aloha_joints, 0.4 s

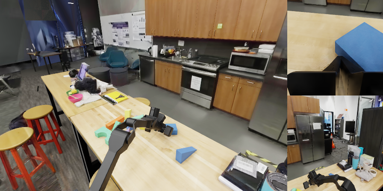R joints 4 148 114 -5 11 9, 665 17 23, 77 -13 -62, -17 -99 -1, 0. Camera -104 -313 665, 77 48 -43, 52 -86 -3
[0.074, 2.585, 1.991, -0.086, 0.189, 0.158, 0.00]

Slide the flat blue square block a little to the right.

[0.038, 2.619, 2.060, -0.115, 0.165, 0.129, 0.00]
